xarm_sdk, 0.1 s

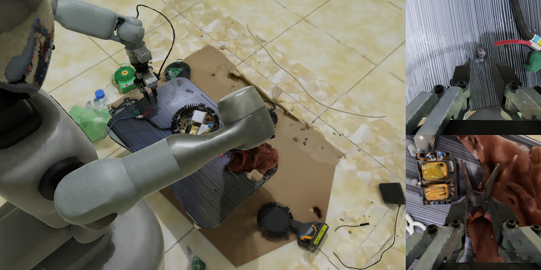R 555 -147 22, 16 5 -99, 32 -95 0, 23. L 441 224 35, -6 -34 -94, -98 18 0, 23. Camera -34 -574 1187, 37 40 -84, 73 -68 0
right.set_servo_cartesian([555.4, -147.4, 22.3, 179.8, -9.8, 18.4])
right.set_gripper_position(214)
left.set_servo_cartesian([440.8, 224.4, 35.1, 179.9, -20.0, -100.5])
left.set_gripper_position(207)

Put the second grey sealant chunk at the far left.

right.set_servo_cartesian([555.4, -147.4, 22.3, 179.8, -9.9, 18.4])
right.set_gripper_position(69)
left.set_servo_cartesian([440.5, 221.7, 30.7, 179.9, -20.0, -105.9])
left.set_gripper_position(215)
